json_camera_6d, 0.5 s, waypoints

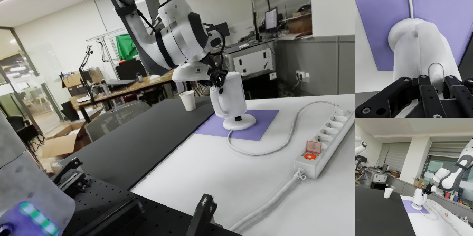R 153 -105 704, 52 59 62, -72 -9 68, 17. Camera 382, -28 -89 -35
{"arm": {"position": [0.153, -0.105, 0.704], "rotation": [-0.457, 0.802, -0.384, -0.724, -0.085, 0.684], "gripper": 0.017}}

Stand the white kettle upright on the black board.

{"arm": {"position": [-0.020, -0.104, 0.814], "rotation": [-0.683, 0.729, 0.035, -0.288, -0.313, 0.905], "gripper": 0.000}}
